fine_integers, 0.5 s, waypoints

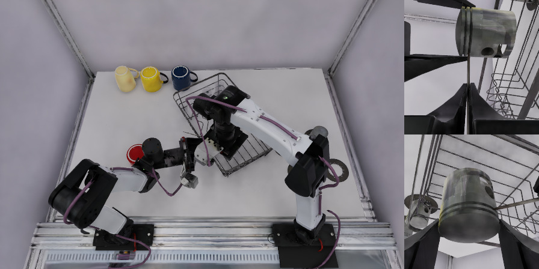R 268 -58 191, 1 -1 -100, 60 80 0, 59. L 264 18 183, 19 -98 -2, -15 -1 -99, 2. Camera -156 7 954, 51 3 -86, 0 -100 -3
26780,-5834,19062,9977,29694,-78,5920,26440,1840,18292,-3826,21870,-21782,157

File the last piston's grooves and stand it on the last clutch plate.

28855,-7394,19066,8444,30177,-213,1841,28419,3975,18472,-4480,21264,-21462,0
